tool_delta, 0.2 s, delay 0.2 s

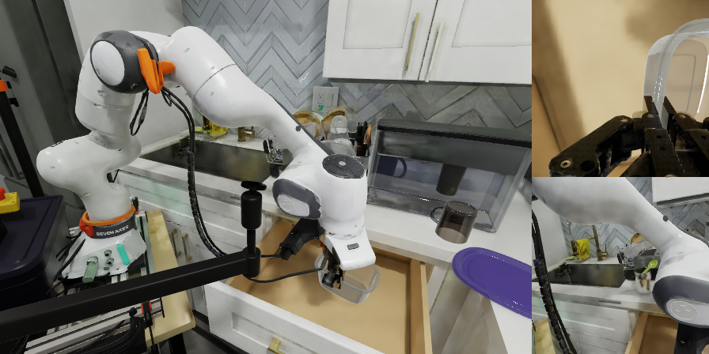R 179 496 449, 14 98 16, 59 -21 78, 9. Camera 664, 0 42 91, 100 0 0

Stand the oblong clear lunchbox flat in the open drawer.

R455487551500500500491
